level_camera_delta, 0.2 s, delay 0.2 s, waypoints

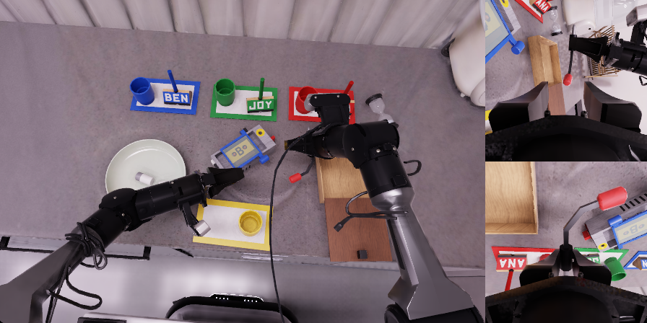R 156 624 279, -16 91 38, -98 -13 -12, 16. L -13 609 198, 91 21 36, 27 -95 -13, 39. Camera 762, 1 94 35, 100 -1 0

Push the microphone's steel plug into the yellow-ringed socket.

R458475505512497507484 L512495494514510501499
